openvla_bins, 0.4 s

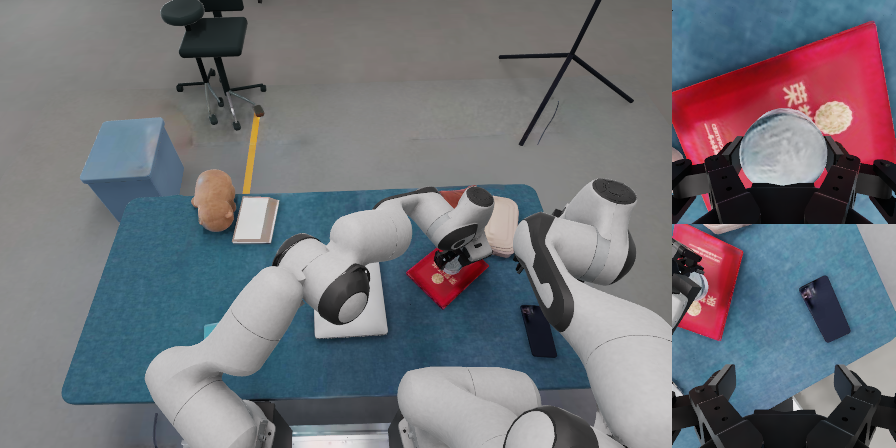R 481 128 959, 3 57 82, 86 41 -30, 85. L 359 118 1258, 2 57 82, -93 32 -19, 65. Camera 1164, -2 -57 -82

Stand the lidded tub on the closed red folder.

128 128 128 128 128 128 255 128 137 140 129 128 128 255
